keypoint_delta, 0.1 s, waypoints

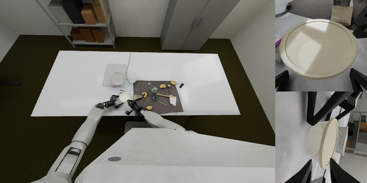R -85 848 209, -66 41 62, -30 -91 28, 26. L -177 880 233, 78 44 44, 49 0 -87, 89. Base. Head 0 69. Camera 893, 0 94 35, 100 0 0

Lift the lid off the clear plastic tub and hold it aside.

R494500506502503498500495501 L504500502500499499500501499 B499500500
